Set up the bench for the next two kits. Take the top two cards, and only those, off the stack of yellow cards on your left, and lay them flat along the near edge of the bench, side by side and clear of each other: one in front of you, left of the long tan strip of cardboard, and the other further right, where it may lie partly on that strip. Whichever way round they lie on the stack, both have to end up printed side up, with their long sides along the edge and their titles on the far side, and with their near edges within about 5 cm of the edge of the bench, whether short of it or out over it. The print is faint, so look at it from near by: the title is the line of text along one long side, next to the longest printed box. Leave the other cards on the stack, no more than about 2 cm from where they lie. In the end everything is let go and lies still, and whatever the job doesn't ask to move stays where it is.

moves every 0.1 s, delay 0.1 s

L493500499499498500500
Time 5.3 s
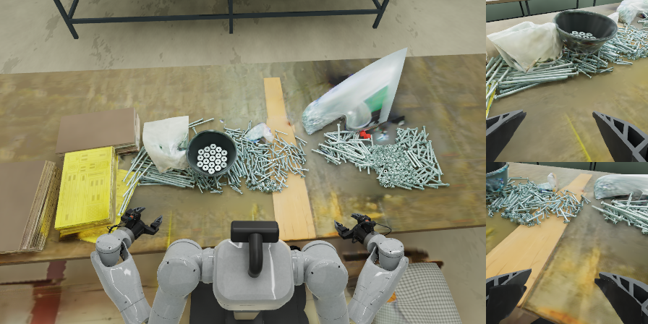C558 R612785362469558575593500538079e584760254 L411781367532556576591504459079e435758253

L486499497499496499500
L467498495498491499500
L452498492496487498500
L438497491495484498500
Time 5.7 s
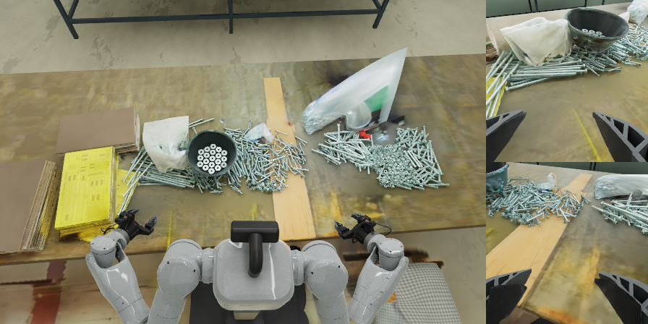C558 R612785362469558575593500538079e584760254 L402781365526558577594501467079e433758254

L430497491495482498500
L427498492495481498500
L428499492495480497500
L428500494494481497500
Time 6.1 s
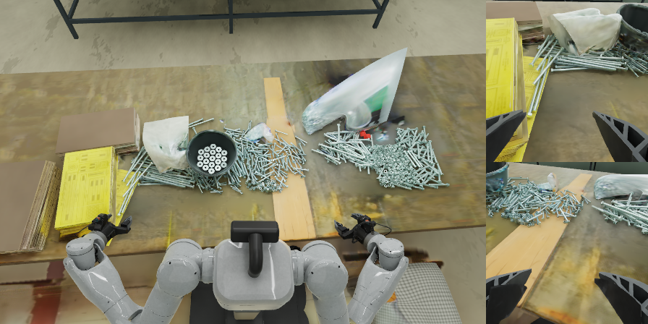C558 R612785362469558575593500538079e584760254 L375781362509563577600496492079e425756258

L427501496494481497500
L429503499495482497500
L431506501495483497500
L443508505495486498500e471484525
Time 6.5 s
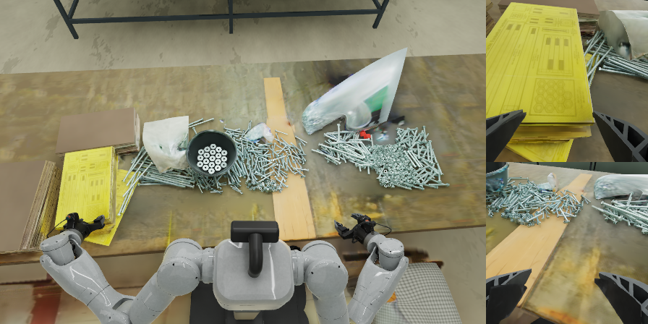C558 R612785362469558575593500538079e584760254 L346782361491570571598493519079e413752267

L455508507495489498500e475484523
L472508505496494498500
L482505504498496499500
L492504502
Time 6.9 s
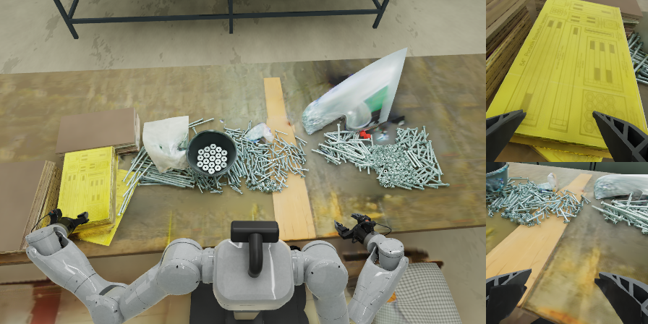C558 R612785362469558575593500538079e584760254 L330784363484574565594492533079e405747275

L498501502
hold
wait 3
L497502498
L495504496
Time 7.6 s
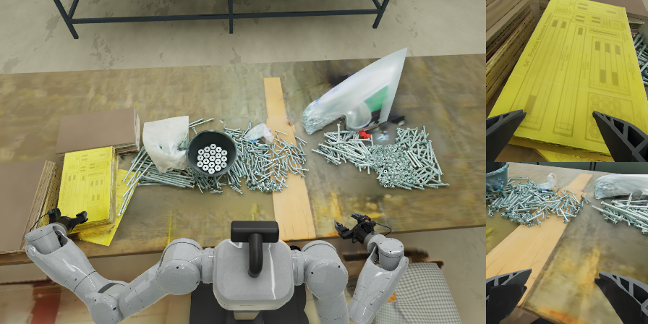C558 R612785362469558575593500538079e584760254 L328785363483574565594492534079e404747277

L495505495
L495505495
L497503497
hold
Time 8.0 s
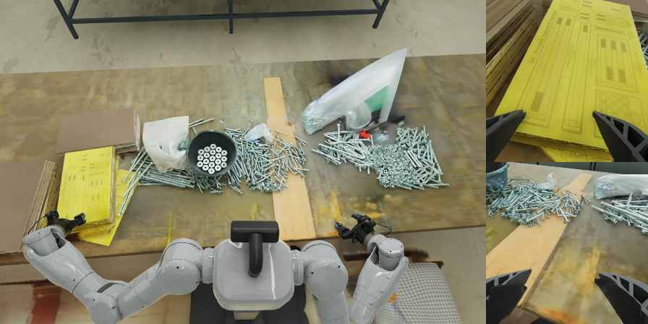C558 R612785362469558575593500538079e584760254 L326786362483574565594492534079e404747277

hold
hold
L500502500
L500503500
L500504500
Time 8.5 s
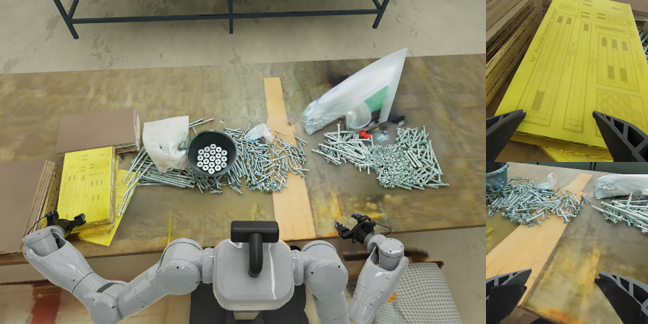C558 R612785362469558575593500538079e584760254 L326787362483574565594492534079e403746277

L500504500
L500504500
L500505500
L500505500
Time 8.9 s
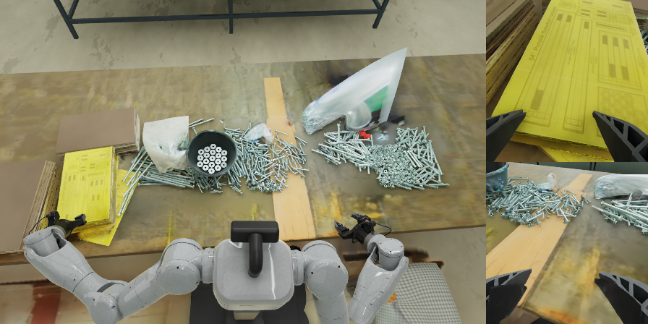C558 R612785362469558575593500538079e584760254 L326788362483574565594492533079e404747277

L500505499
L501506499
L500500500
L500500500500500500500
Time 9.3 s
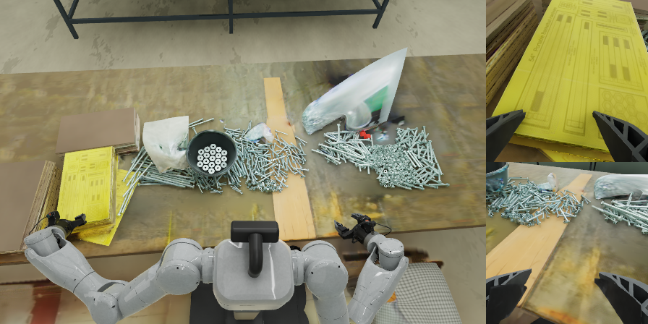C558 R612785362469558575593500538079e584760254 L326788362483574565594493533079e404747277

hold
hold
hold
hold
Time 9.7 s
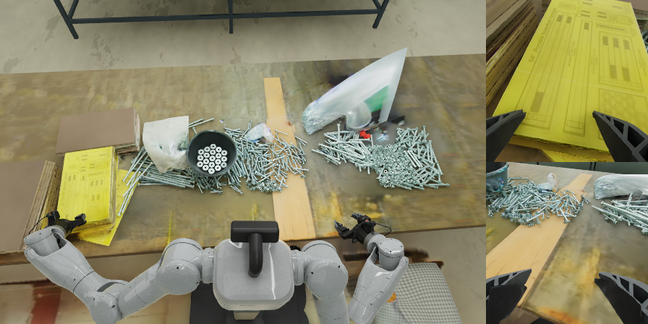C558 R612785362469558575593500538079e584760254 L326788362483574565594493533079e403746278

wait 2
L493499498
L485497497
L473498494
L466499494
L475501496
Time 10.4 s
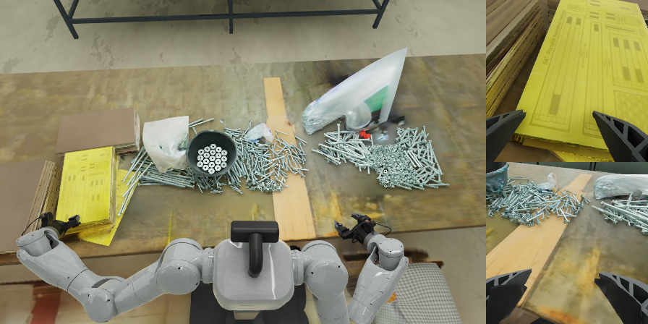C558 R612785362469558575593500538079e584760254 L318788361483574565594493533079e400743281

L488503498
L502502501
L509499503
L516498503
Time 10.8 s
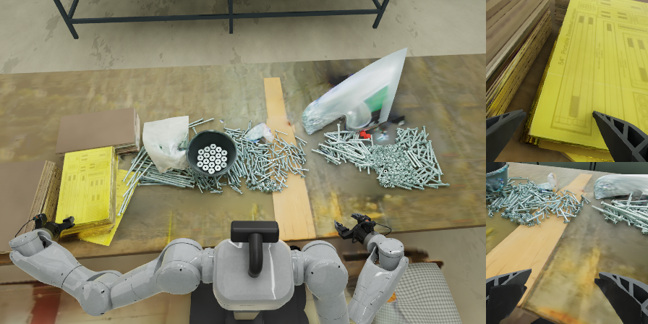C558 R612785362469558575593500538079e584760254 L315789360483574565594493533079e398740284

L520497503
L518497503
L514497503
L514491495502503505500
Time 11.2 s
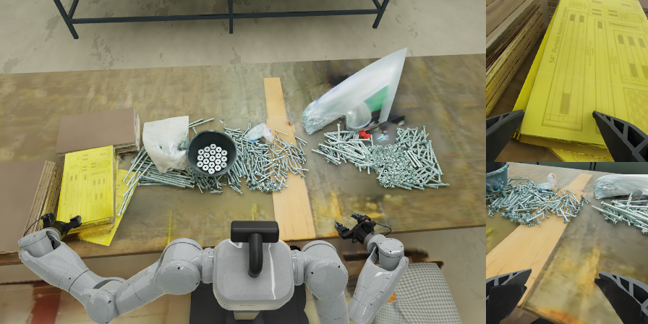C558 R612785362469558575593500538079e584760254 L322789361483574565594493533079e402745278

L516485487503506509500
L529488479507512523486
L541491476510518537486
L548502479508518542480
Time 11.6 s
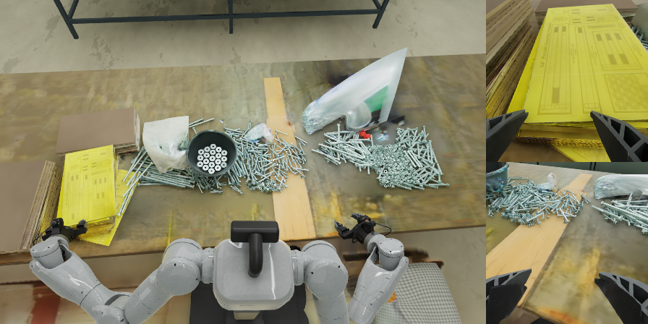C558 R612785362469558575593500538079e584760254 L331786355475563573597515521070e414751267

L545503490506516545487e568515461
L548507500503512545481e565511472
L550510503501509545487
L552508510500506544482
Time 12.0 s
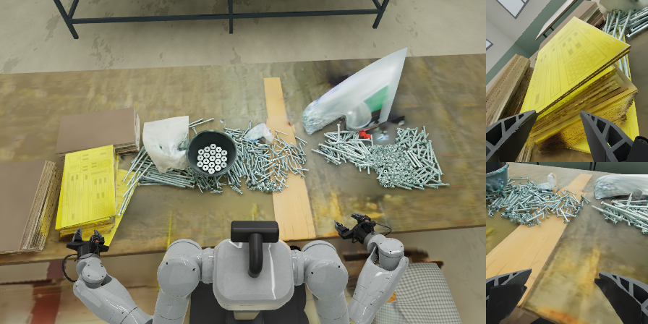C558 R612785362469558575593500538079e584760254 L347787350456534583568573506046e441759252

L534506509500502525487
L532503512500501524493
L521498508499500521500
L531505519499499520492
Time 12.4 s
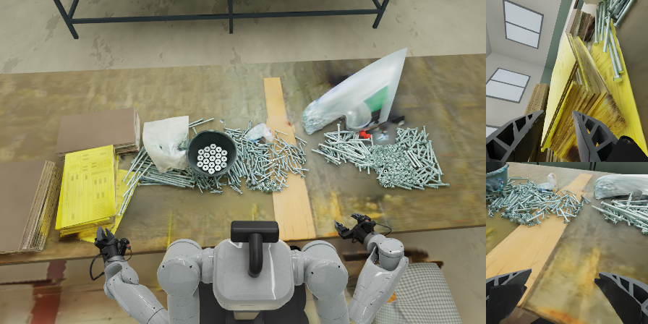C558 R612785362469558575593500538079e584760254 L361789353448514584529596502032e458763252

L530499528497497529492
L527503530499499517494
L512502524501500505500
L502499511
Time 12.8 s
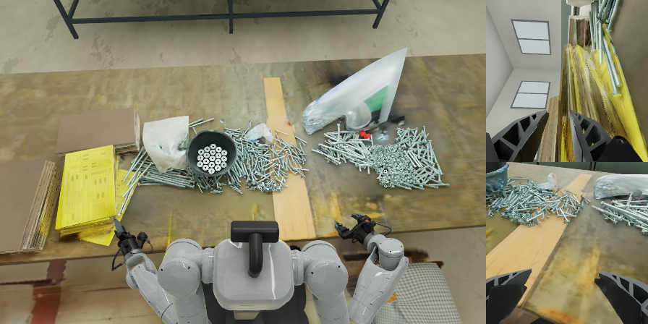C558 R612785362469558575593500538079e584760254 L371790363443501582501600500023e465767256

L500499505
hold
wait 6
L497500504
L495500507
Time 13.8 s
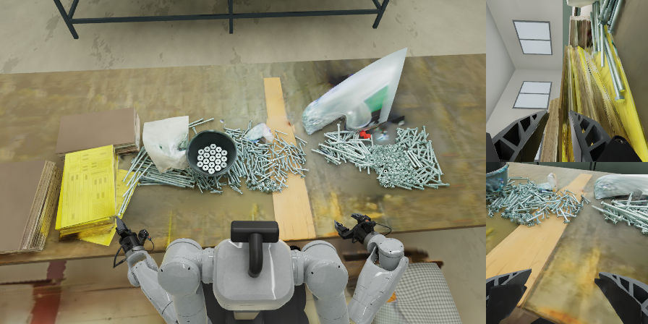C558 R612785362469558575593500538079e584760254 L371790364444500583500600500023e464768258

L491500513
L488500518
L489499518500500500495
L491500515500500500495
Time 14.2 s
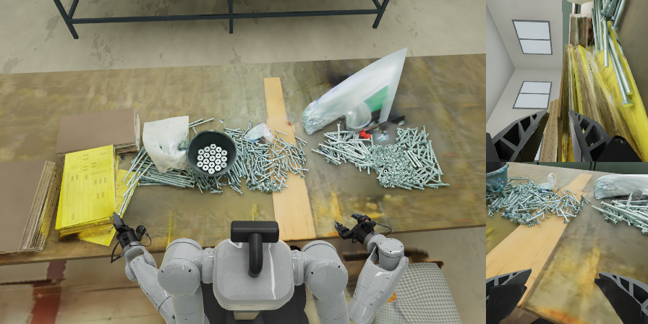C558 R612785362469558575593500538079e584760254 L367789370443500582500600500021e460770262

L495501510500500500487
L498501506500500500489
L500501503500500499487
L500501502500500500493
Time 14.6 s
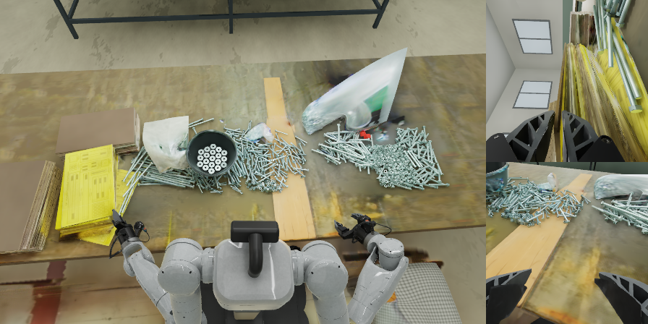C558 R612785362469558575593500538079e584760254 L365790373443500582500600500006e458772264

hold
hold
L501499501
L501499501
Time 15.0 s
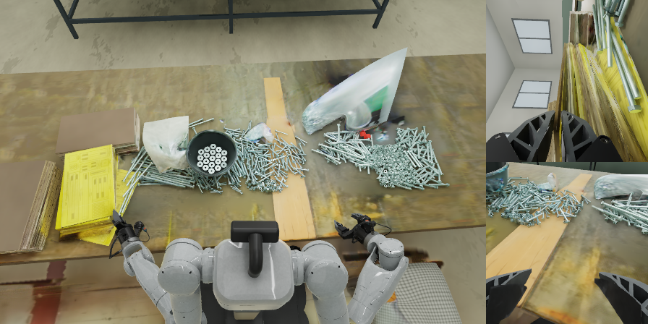C558 R612785362469558575593500538079e584760254 L365790373443500582500600500006e458772264

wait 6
L501500499500500500514
L501500498500500500512
L505501492500500499511
L509502486
L517502468499506499507
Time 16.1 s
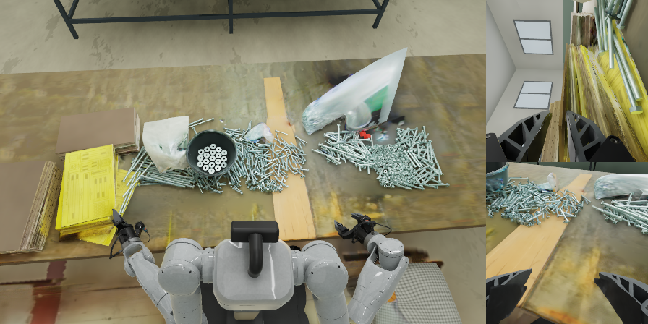C558 R612785362469558575593500538079e584760254 L367789372443499582500600501017e459771262

L522500454499511500506
L502503453503511481515
L484503465507510461512
L475497478507504460518
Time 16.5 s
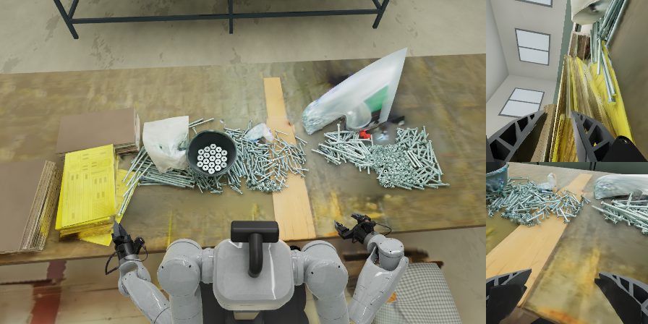C558 R612785362469558575593500538079e584760254 L370789356458506591528596506034e458762251

L483498488504501473513
L484497492505500470507
L477496493506496458513
L471492493505493453513
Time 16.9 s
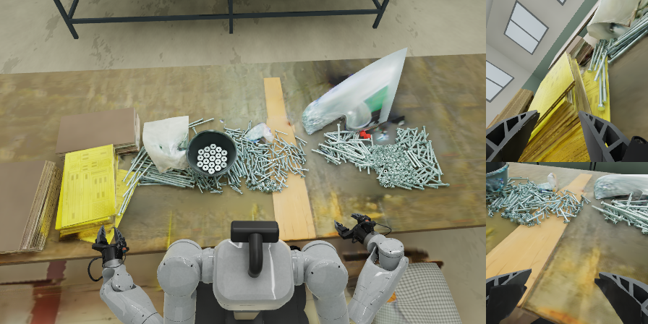C558 R612785362469558575593500538079e584760254 L363788353463517591566574513048e450759248

L468490499501491453519
L462488502498489454512
L451489512491486460515
L442493519484485464509
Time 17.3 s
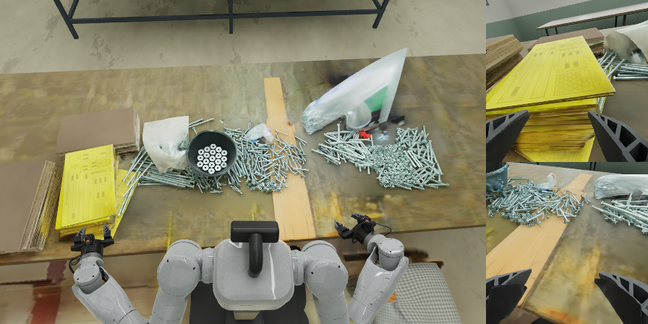C558 R612785362469558575593500538079e584760254 L349786354469543585595515527070e433754251

L447496524483490475507
L453501522483493485500
L470508514487496491500
L482505510492499495500
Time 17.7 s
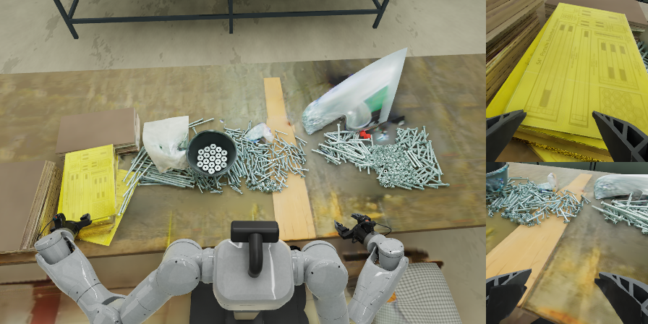C558 R612785362469558575593500538079e584760254 L330785362477570567592493539078e407745267

L493506502496500497500e488486508
L498502501e495492501
L500504497
L500502498
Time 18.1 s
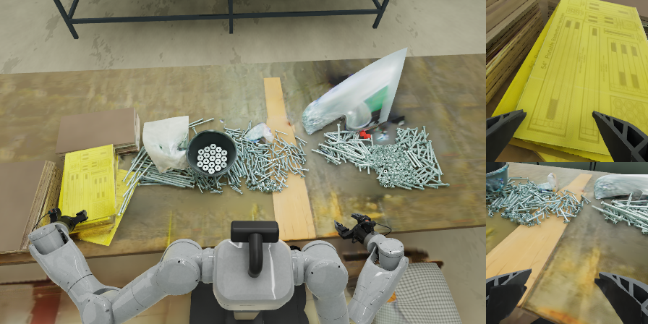C558 R612785362469558575593500538079e584760254 L327786364479574564591492540078e402740272

hold
hold
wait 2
L500502500
L500503500
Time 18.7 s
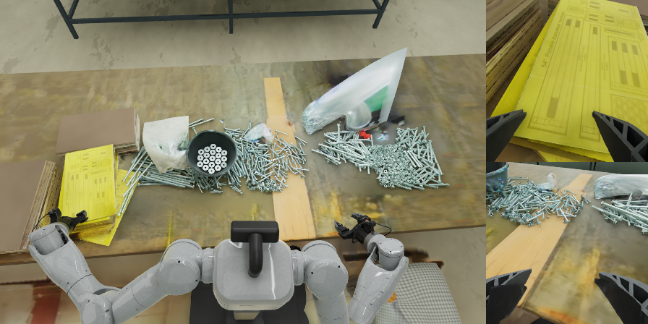C558 R612785362469558575593500538079e584760254 L327787364479574564591492540078e402740272

L501504500
L501503500
L501504499
L500504500e498493497
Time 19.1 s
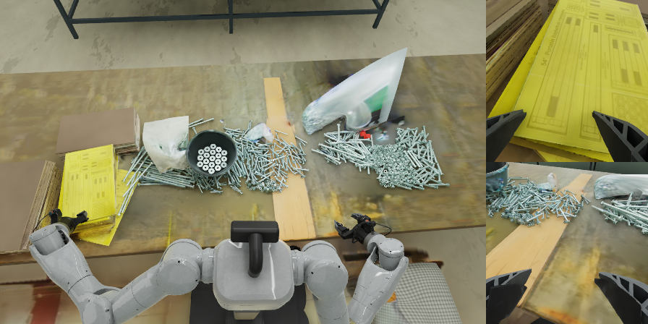C558 R612785362469558575593500538079e584760254 L327788364479574563591492540078e402740272

L500504500e497492497
L500505498
L500505498
L500506498
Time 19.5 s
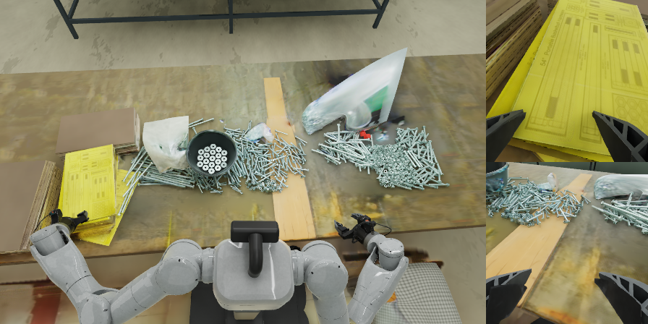C558 R612785362469558575593500538079e584760254 L327788364479574564591492540078e401739271

L500500500500500500500
hold
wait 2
L496499498
L491497497
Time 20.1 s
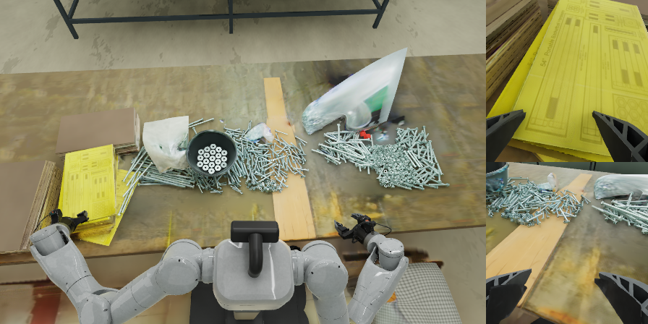C558 R612785362469558575593500538079e584760254 L327788364479574564591491540078e401738272

L483498495
L479499495
L484502495
L491504496
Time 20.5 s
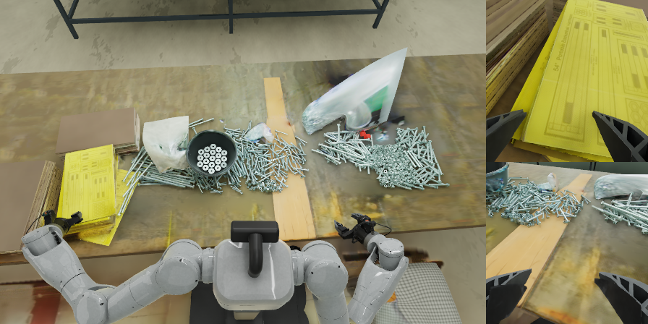C558 R612785362469558575593500538079e584760254 L321788363479573565591491540078e399736274

L501503500
L507501503
L506500502
L502499501e500497497
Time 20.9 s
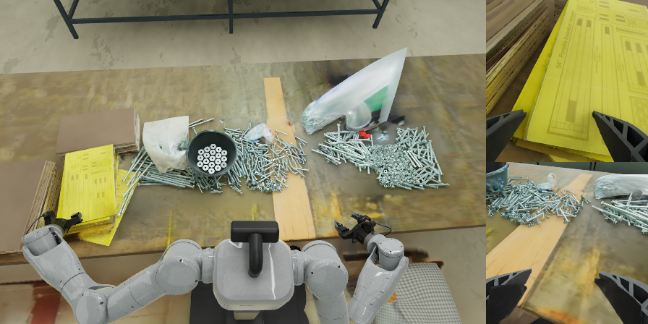C558 R612785362469558575593500538079e584760254 L321789363479574564591492540078e399735274

hold
hold
hold
hold
